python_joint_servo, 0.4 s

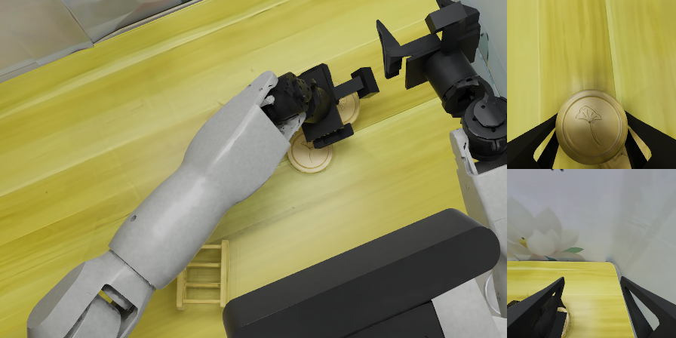R joints 28 -8 -10 136 -9 -39 3, 446 -291 256, 94 0 -34, 1 -100 2, 89. L joints 30 17 -68 -91 -8 46 49, 409 -186 25, -4 -50 -87, -100 8 0, 79. Camera 167 64 1249, 16 -7 -98, -38 -92 0
right.servo_j([0.489, -0.132, -0.175, 2.378, -0.165, -0.680, 0.054])
right.gripper.move(0.089)
left.servo_j([0.521, 0.303, -1.187, -1.585, -0.135, 0.804, 0.855])
left.gripper.move(0.079)

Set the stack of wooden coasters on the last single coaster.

left.servo_j([0.514, 0.304, -1.188, -1.565, -0.135, 0.781, 0.846])
left.gripper.move(0.090)
